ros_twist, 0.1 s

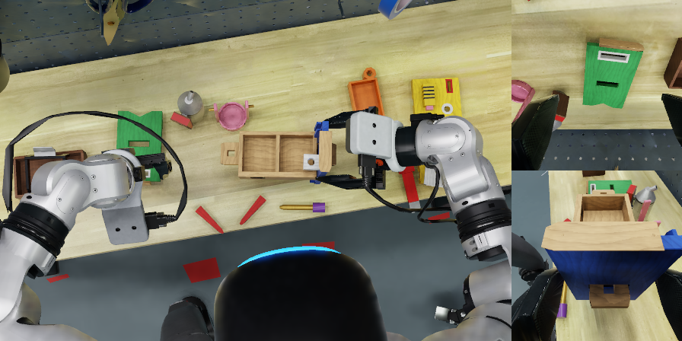R 268 -77 127, 12 86 -50, 99 -14 -1, 66. L 277 181 98, 23 -4 -97, 0 100 -4, 81. Camera 103 32 1029, 17 -2 -99, -11 -99 0

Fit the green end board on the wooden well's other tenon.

right_twist: {linear: {x: 0.000, y: 0.000, z: 0.000}, angular: {x: 0.00, y: 0.00, z: 0.00}}
right_gripper: {position: 0.025}
left_twist: {linear: {x: 0.004, y: 0.003, z: -0.061}, angular: {x: 0.04, y: 0.00, z: -0.12}}
left_gripper: {position: 0.081}
